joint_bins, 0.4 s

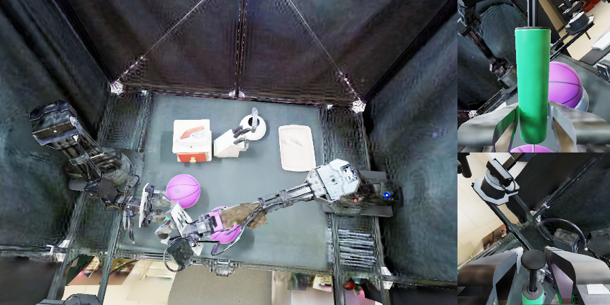R joints 23 32 -34 -15 28 -24, -252 182 284, -24 86 -45, 65 49 58, 25. L joints -62 -7 70 118 71 -117, -162 179 177, -11 -99 -8, -76 14 -64, 24. Camera -296 0 1042, 39 1 -92, 8 -100 2

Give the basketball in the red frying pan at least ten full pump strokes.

139 148 69 127 169 127 0 128 128 128 127 128 128 0
